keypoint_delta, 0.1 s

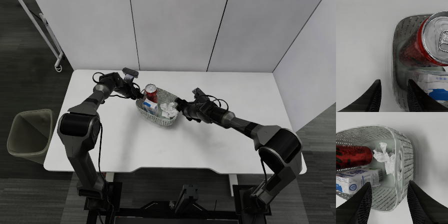R 69 788 467, -36 79 50, 72 58 -38, 38. L -145 802 556, 28 90 32, 87 -11 -47, 28. Camera 931, 1 87 50, 100 -1 0

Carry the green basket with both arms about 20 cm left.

R501506502502505496496499500 L500500500496500502503500498
